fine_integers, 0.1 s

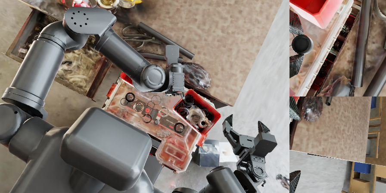R 378 -342 183, 78 21 -58, 27 -96 2, 95. L 344 -24 54, 3 14 -99, 49 -87 -11, 40. Camera 148 -50 1061, 12 7 -99, 50 -87 0
37783,-34206,18333,-26786,-3743,-13748,9460,34366,-2443,5410,-29135,-7567,-918,4021

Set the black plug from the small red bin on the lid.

37783,-34206,18333,-26786,-3743,-13748,9460,34184,-2413,4019,-29115,-7503,-885,3632
